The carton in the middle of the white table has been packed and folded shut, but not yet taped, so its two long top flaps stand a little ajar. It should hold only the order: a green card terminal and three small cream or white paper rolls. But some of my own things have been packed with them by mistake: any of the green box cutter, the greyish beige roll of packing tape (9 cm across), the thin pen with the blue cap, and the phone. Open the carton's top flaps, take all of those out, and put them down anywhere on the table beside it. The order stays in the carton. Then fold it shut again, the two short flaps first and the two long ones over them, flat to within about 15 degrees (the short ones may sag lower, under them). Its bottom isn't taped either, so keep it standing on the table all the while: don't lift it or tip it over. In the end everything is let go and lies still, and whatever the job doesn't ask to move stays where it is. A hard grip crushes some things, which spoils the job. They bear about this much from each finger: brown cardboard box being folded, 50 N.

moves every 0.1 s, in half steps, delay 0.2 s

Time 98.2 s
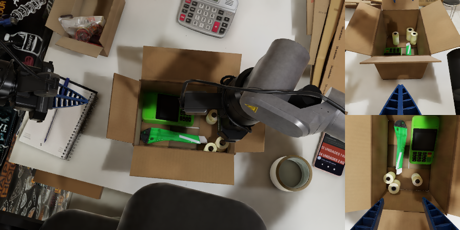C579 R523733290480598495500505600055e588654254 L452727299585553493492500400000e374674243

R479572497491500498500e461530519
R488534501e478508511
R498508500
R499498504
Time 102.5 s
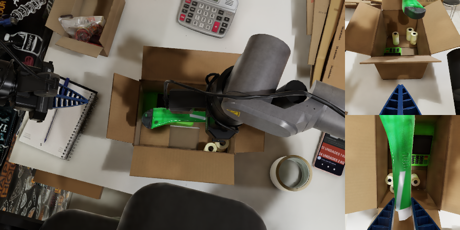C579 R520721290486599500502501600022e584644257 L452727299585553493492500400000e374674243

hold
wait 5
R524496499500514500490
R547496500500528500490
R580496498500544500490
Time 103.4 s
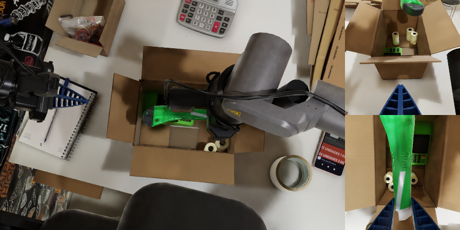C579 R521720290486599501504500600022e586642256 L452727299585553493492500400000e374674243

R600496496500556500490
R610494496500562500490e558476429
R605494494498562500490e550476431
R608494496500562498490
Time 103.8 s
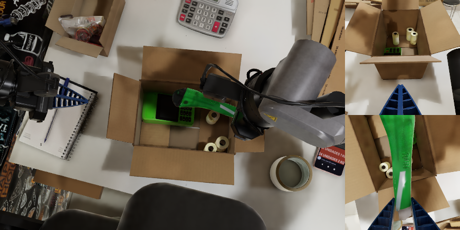C579 R537719290487599506539500592022e595639246 L452727299585553493492500400000e374674243

R606494496500562498490
R603504493498560500490
R599514494500562500490
R577560495498558498490
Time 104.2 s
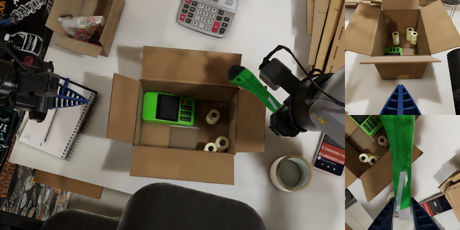C579 R559718289491599511576500565022e603636233 L452727299585553493492500400000e374674243

R552598494496552499490
R518626490492540500490
R496636491493528497490
R490642490494514499490e488584536
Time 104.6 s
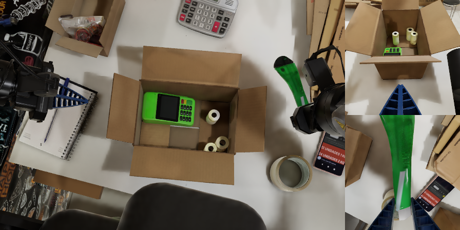C579 R572731290496599513596500529022e606640229 L452727299585553493492500400000e374674243

R493642489494506501490e485592526
R497636488496506501490
R497630488
R500596490
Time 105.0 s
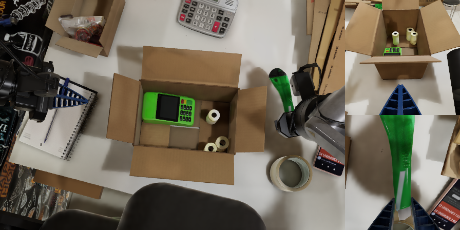C579 R571759290498599512598500519022e603655236 L452727299585553493492500400000e374674243

R500562490
R503540495
R501532496e495528495
R501518496500500500520e497520495
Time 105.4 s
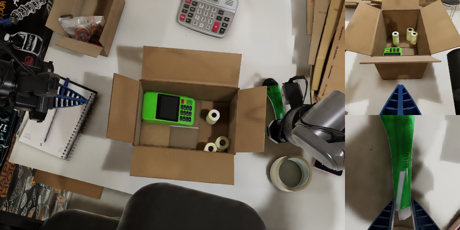C579 R571776289498599511598500518022e600666239 L452727299585553493492500400000e374674243

R499506496500500500520
R502502498500500500516
hold
hold
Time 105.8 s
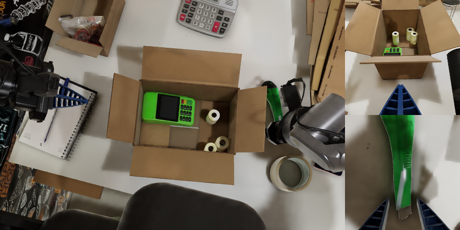C579 R571779289498599511598500518040e599669239 L452727299585553493492500400000e374674243

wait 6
R500472500
R500446500
R498408509508484506495
R498382509513470511495
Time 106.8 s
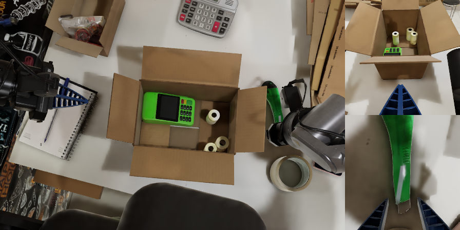C579 R571774288498600510598500518041e602664236 L452727299585553493492500400000e374674243

R503394512522458517489
R500418510528448522491e536456424
R506438501526448523488e527474430
R504452501521456522492
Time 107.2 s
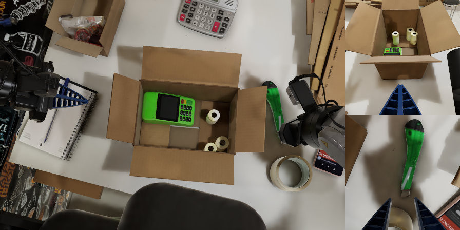C579 R570756289483597519589507545031e607654228 L452727299585553493492500400000e374674243

R507470503513472513500
R509470502513472513491
R500474502513476511492
R507468505515472513500
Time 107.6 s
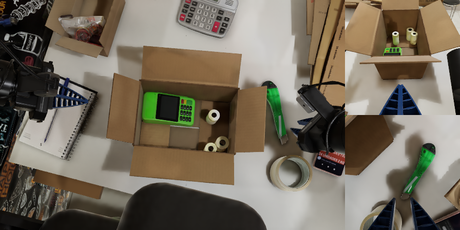C579 R570747289464590523569510571020e611651218 L452727299585553493492500400000e374674243

R498456500521456522494
R505468505516474515494
R503468503516472517500
R480448502524460532494
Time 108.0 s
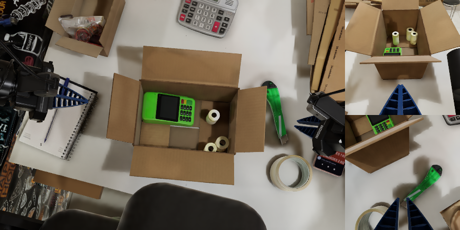C579 R570740289448582523548507587008e611652215 L452727299585553493492500400000e374674243

R471440509524468544494
R463456508518484541500
R461472509510498537500
R474488502504500520500
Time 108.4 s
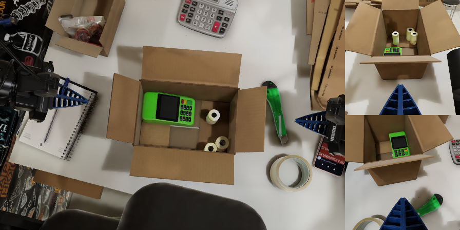C579 R566729289425563519525500597000e611657216 L452727299585553493492500400000e374674243

R494500499
hold
hold
hold
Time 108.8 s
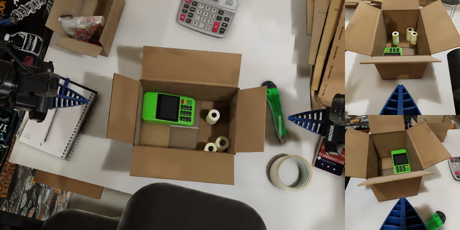C579 R562727290418553521525500597000e610661217 L452727299585553493492500400000e375675243

R481514506500500498500 L518514500500500502500
R465528510499500496500 L534530498499500504500
R431538514497500495500 L566538493499500506500
R412542518496500493500 L588540492501500506500
R410504510 L588504490
R423468505 L574470493
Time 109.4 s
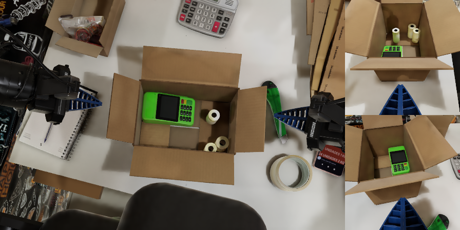C579 R553734293421557521526501596000e610663218 L461734298582557494494499400000e376677246

R430470506 L573470496
R425486505 L574486493
R425510503e488526519 L574508493
R427524502e484536522 L572524494
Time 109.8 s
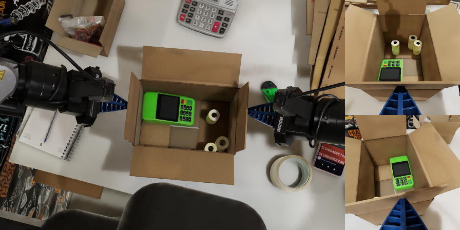C579 R537731294421558521526501597000e609663222 L476731297582557494494499400000e380680251

R439540502 L560540493
R453550500 L546548496e537550508
R471550500 L528546498e531542499
R483544498 L518540496
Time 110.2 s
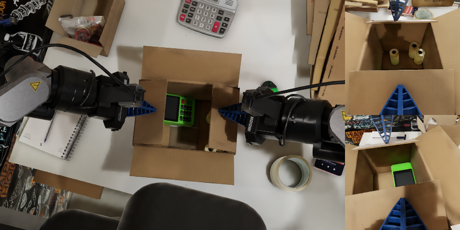C579 R524737295421558521525500597000e606669226 L489737296582557494493500400000e385686256

R507512494501500504500 L491504504499500496500
R523482491502500508500 L470470511498500492500
R553456480502502510500 L433452540500500490500
R570444464503502512500 L409446562499500488500
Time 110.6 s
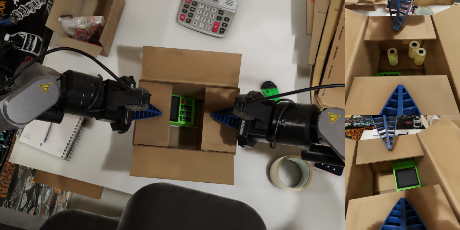C579 R524741294419555520524500597000e605672224 L489740296584554493492500400000e388690255

R575464434502502508500 L418478601501496494500
R569488408 L439512621
R545518391 L482534629
R525536386e508482418 L511550629
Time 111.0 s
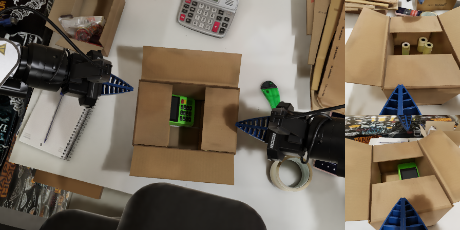C579 R536733285416550522525499597000e610667213 L474735311586551493492500400000e388687258

R500548385e502496426 L555532578
R486552392 L582508535
R456532434 L566478493
R433512476 L539454473
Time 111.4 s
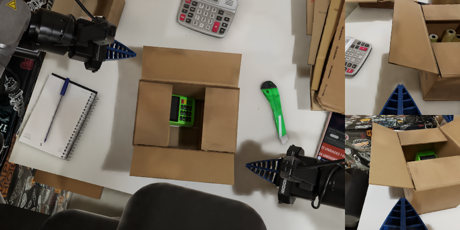C579 R540740263416550522525499597000e612663198 L478743331586550494493500400000e403690273

R440480507 L510448455
R458460524 L500446445
R484450538 L493462432
R497446542 L493478426
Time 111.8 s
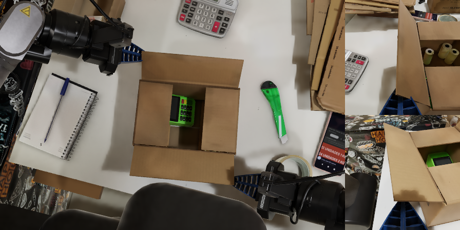C579 R530741258416550522526501597000e611664196 L485734325586550494493500400000e400689270

R504454552 L492508422
R504462563 L493526424
R503480569 L492542438
R502496571 L494546456
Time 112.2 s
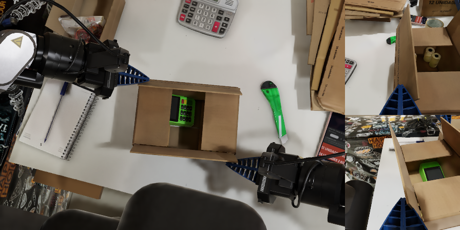C579 R529731269416550521525501597000e612662202 L484732308586550494492501400000e390688260

R501516566e485554540 L498544472
R502528561e480558539 L502538481
R501532549 L500520492
R500534535 L501506496
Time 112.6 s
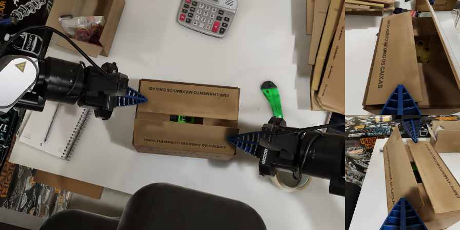C579 R530733280416550521525501597000e610668209 L483740302586550494492501400000e387691254

R499532521
R499528513
R499516506
R498506502
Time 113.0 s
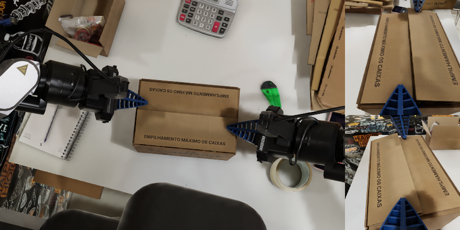C579 R530740287416550522525500597000e607676214 L483741301586550494492500400000e388692253

hold
hold
hold
R517480502500498500514 L481480498498500500514
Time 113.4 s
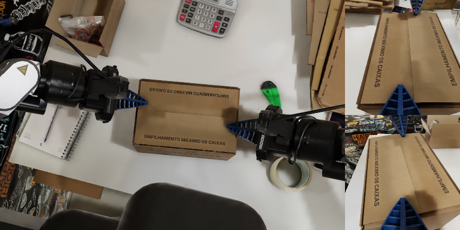C579 R530741287416550522525500597000e607676214 L483741301586550494492500400000e387690253

R536462506500498500506 L464462494498500500506
R571454515502502498519 L429456496500500502519
R593456512501502496516 L406458493501500504516
R604462513501502496533 L396464495501500506533
R601466512501502496524 L400468494501500504524
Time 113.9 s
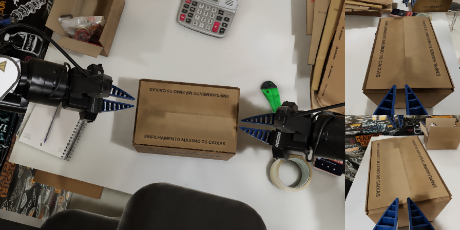C579 R540734288416550520524501597017e608672214 L473734300586550493492500400017e382685250

R585472511499502496526 L415476497499498504527
R568476511500502498515e501496506 L430480498499498504516
R537484508502502498507e498502502 L461488501500500502508
R512494506 L486498501
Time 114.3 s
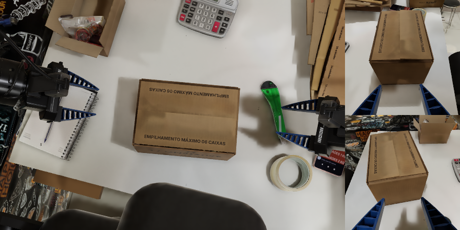C579 R559728289417553520524501597056e610667214 L455727299585552493492500400055e376677244

L498498500
hold
hold
hold
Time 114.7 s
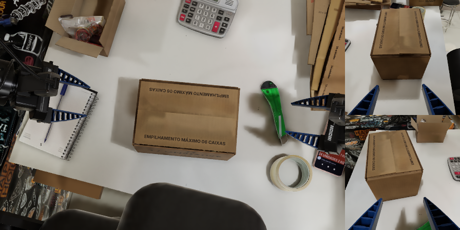C579 R562727290418553521525500597059e610667214 L452727299585553493492500400059e375675243

hold
hold
hold
hold
